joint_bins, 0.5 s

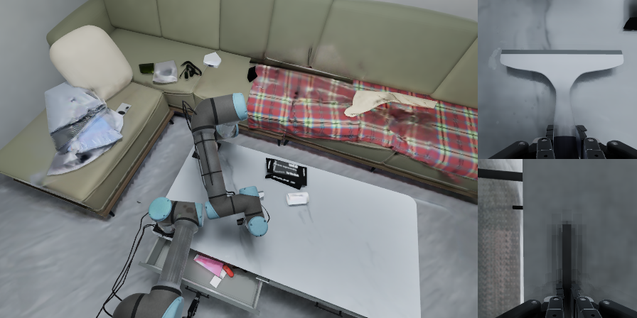R joints 14 -20 79 -60 -76 -89, 276 -540 57, 1 100 -2, 1 2 100, 11. L joints 34 -64 88 -92 -89 3, 414 -126 298, -18 31 -94, 87 50 0, 28. Camera 463 -425 1453, -16 46 -87, 94 33 0

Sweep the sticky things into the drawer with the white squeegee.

129 125 138 121 129 128 0 127 148 110 150 130 128 0
